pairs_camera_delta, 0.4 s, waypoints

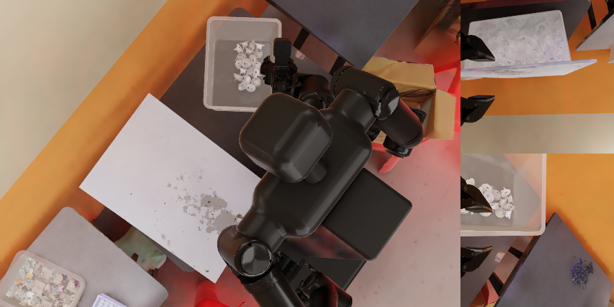R 144 -279 1900, 2 -52 85, 100 3 0, 47. L 68 263 1838, -79 -60 11, 2 -21 -98, 49. Camera 2018, 0 -15 -99

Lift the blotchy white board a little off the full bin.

R: position x=+1 y=+0 z=+0 rotation rx=-0.1 ry=+0.1 rz=+0.1 grip=-1 | L: position x=+0 y=+0 z=+17 rotation rx=+2.7 ry=+1.0 rz=-1.2 grip=-1
